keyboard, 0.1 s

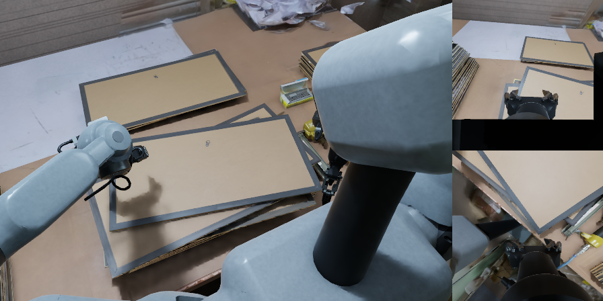R 272 789 485, -2 98 -22, 39 21 90, 89. L -273 735 546, -20 84 50, 88 -7 46, 89. Camera 911, 0 78 63, 100 0 0

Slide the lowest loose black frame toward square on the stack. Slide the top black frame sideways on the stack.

L> a7 f1 w11 q1 l1
